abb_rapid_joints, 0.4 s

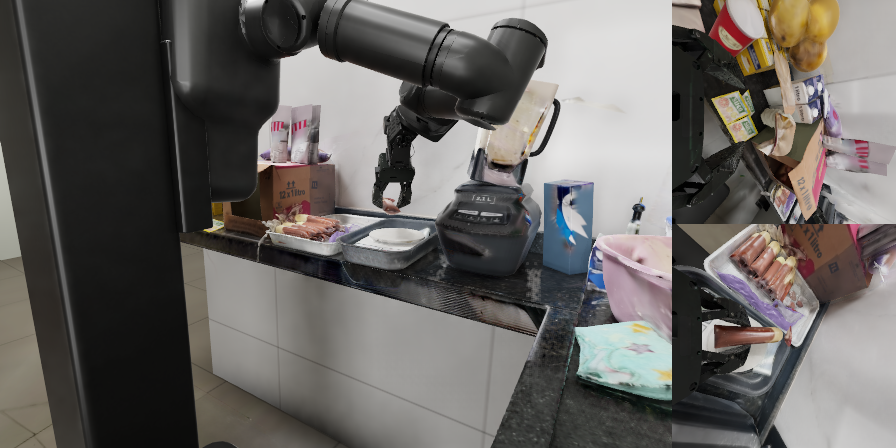R joints -26 -67 33 -133 -91 55 -31, 405 -167 120, 50 35 -79, 57 -82 0, 36. L joints 20 21 67 -110 -4 28 -96, 264 545 161, 72 -41 -57, -48 -88 3, 95. Camera -508 -643 299, 79 57 -21, 58 -81 0
T_ROB_R: MoveAbsJ [-25.7,-66.7,33.4,-132.7,-91.1,54.6,-30.7], vmax, fine, tool0;
T_ROB_R: g_MoveTo 36.3;
T_ROB_L: MoveAbsJ [19.6,21.5,66.8,-109.7,-4.4,28.2,-95.5], vmax, fine, tool0;
T_ROB_L: g_MoveTo 94.6;

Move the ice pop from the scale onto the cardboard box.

T_ROB_R: MoveAbsJ [-29.7,-65.4,33.3,-134.0,-91.6,58.7,-27.9], vmax, fine, tool0;
T_ROB_R: g_MoveTo 0.0;
